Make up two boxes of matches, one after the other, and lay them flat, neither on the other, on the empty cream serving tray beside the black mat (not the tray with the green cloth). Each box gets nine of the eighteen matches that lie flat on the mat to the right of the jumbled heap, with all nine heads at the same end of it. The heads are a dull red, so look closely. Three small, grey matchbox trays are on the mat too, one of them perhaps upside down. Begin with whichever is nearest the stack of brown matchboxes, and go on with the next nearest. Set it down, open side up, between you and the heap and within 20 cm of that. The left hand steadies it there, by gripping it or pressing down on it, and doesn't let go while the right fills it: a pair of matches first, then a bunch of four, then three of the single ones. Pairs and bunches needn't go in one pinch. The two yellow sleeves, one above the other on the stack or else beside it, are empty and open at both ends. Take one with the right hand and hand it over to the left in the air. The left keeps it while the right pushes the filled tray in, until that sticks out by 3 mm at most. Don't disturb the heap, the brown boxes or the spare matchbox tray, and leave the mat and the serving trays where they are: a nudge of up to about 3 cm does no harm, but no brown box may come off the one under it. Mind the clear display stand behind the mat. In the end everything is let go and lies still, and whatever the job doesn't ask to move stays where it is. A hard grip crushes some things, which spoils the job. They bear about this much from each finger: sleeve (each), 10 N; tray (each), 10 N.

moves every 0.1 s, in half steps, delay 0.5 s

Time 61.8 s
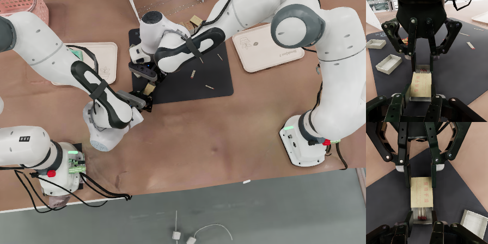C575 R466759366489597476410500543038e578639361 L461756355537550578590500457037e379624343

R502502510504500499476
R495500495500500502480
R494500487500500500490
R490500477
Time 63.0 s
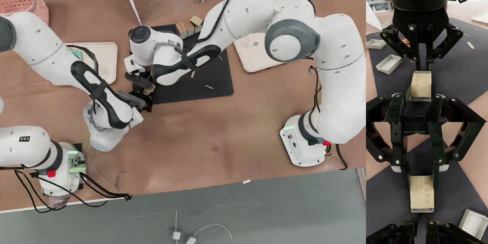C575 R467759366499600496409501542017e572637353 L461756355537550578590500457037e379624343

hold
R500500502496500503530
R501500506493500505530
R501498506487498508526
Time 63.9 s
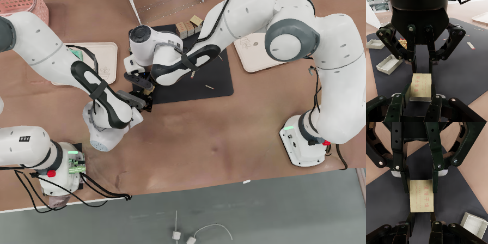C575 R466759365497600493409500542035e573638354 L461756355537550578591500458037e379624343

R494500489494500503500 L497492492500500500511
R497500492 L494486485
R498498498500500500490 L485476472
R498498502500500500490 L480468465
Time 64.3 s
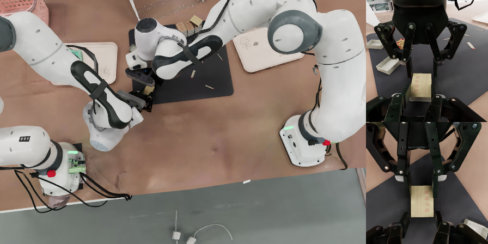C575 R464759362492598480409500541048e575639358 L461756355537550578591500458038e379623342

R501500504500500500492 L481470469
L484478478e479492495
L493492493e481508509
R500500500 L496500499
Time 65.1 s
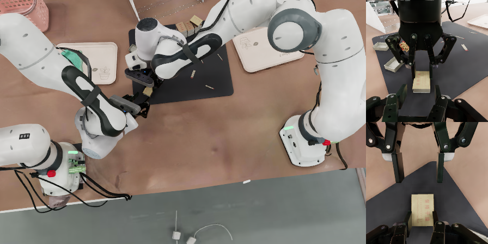C575 R463759360490597476409501541037e576640359 L458749348537550578590500457050e376617337

R593462528500516500500 Le491510509
R619488534498522502500 Le489510510
R633506536498524502500
R631500534500524502500
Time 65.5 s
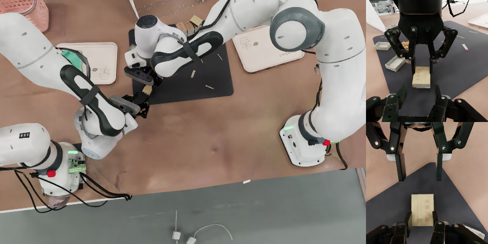C575 R464754360490597477409500541037e578637359 L457749347537550578590500457050e375619339

R627494533502524500500
R629496532500524502500
R629500534500522502500
R629500536500524502500
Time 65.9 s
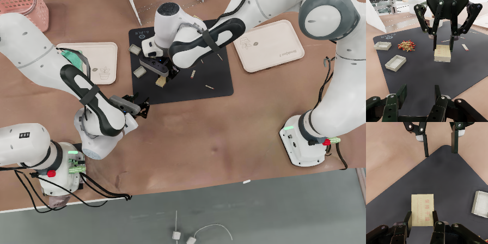C575 R483748367487597478415501552037e591623359 L457749348537550578591500458050e374620340

R627496535500524502500
R627496533500522502500
R629498536500522500500
R627500535500524500500
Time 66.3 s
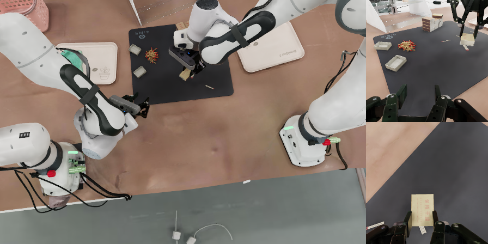C575 R506748374484597480424501565037e605612356 L457750348537550578591500458050e374620340

R625498535502524500500
R627498537502524502500
R627498537500524500500
R627500537500522500500
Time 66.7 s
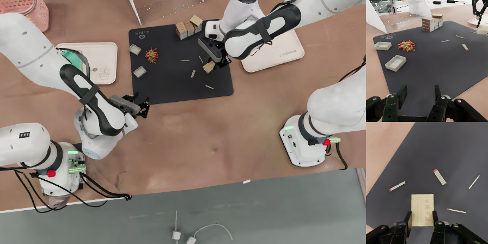C575 R537748384480597484439501579037e619603347 L457749348537550578591500458050e374620340

R619504534500520500500
R612506533500520500500
R578522522500512500500
R547536515500506500500
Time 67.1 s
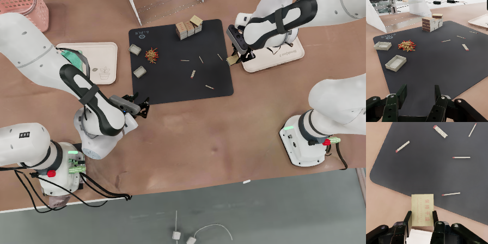C575 R560748391478597488453500588037e624598337 L457749348537550578591500458050e374620340

R515538506
R511530504 Le493506505
R505512503 Le493506505
hold
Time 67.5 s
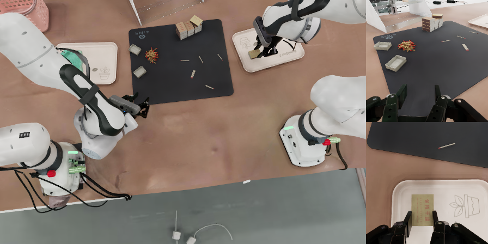C575 R588749400476597492469500595037e626597333 L457749348537550578591500458050e374620340

hold
hold
hold
hold
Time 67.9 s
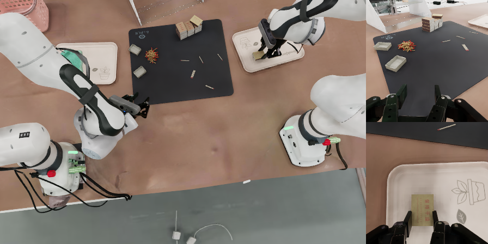C575 R593755401475597492471500596037e633599341 L457749348537550578591500457050e374620340

R500508500
R500516500
R500518500
R500514500
R500508502
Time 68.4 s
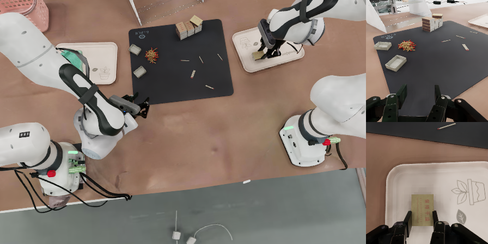C575 R593755401475597492471500596037e634600342 L457749348537550578591500458050e373621341

R498506500
R498504500500500500511
R498502500500500502511
R500482500500500502508
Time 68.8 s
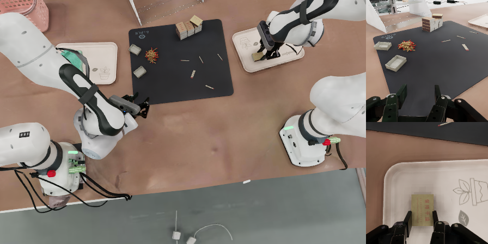C575 R593758401475597492471500596037e635601344 L457749348537550578591500457050e373621341

R500462502
R476444500500504500500
R447440498500508500500
R403460501500514500500
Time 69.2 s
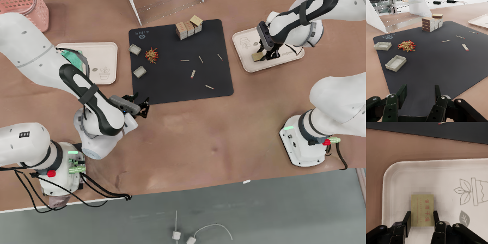C575 R593759401476597492471500596044e635601344 L457749348537550578591500457050e373621341

R381484504498518500500
R361500508498520502500
R370500512500522502500
R370494512500522500500
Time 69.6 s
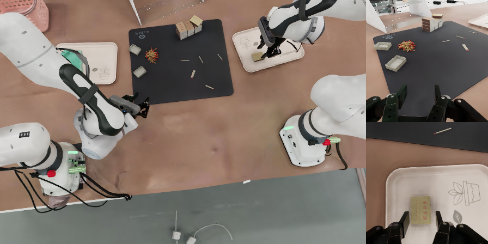C575 R589751402475597494473499596048e631599339 L457749348537550578591500457050e373621341

R366494509500520500500
R368498513500520502500
R373500516500522502500
R368496513500522500500
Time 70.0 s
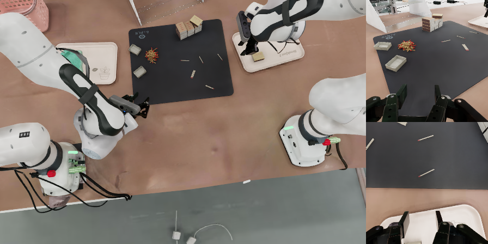C575 R564747403473596496486500599048e626600341 L457749348537550578591500458050e373621341

R366494511500520500500
R368496513500520500500
R371498516500522500500
R369498515502522498500
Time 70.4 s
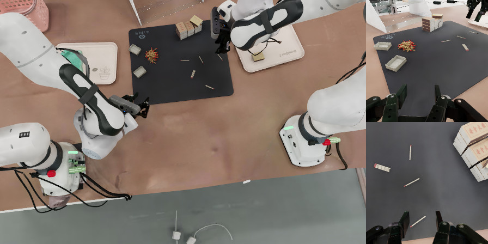C575 R536746405472596501502500600048e617605349 L457749348537550578591500458050e373621341

R366494513502520498500
R366494513500520500500
R367496517500522500500
R367496517500522500500
